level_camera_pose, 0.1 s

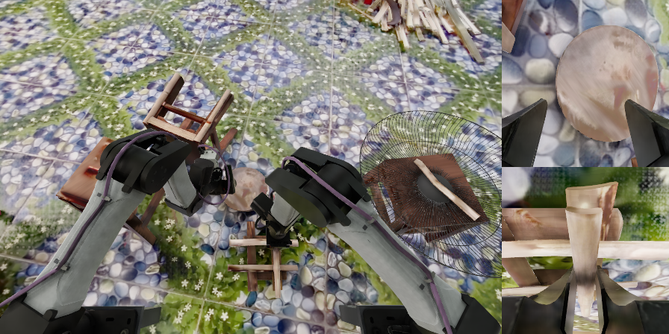R 87 823 132, 0 100 0, 100 0 0, 19. L -101 776 355, 31 65 69, 95 -29 -15, 86. Camera 875, 0 88 47, 100 0 0
R522706283500600500600500500019 L475694339531565569595471485086

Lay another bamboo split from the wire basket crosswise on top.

R522706283500600500600500500045 L475694339531565569595471485087
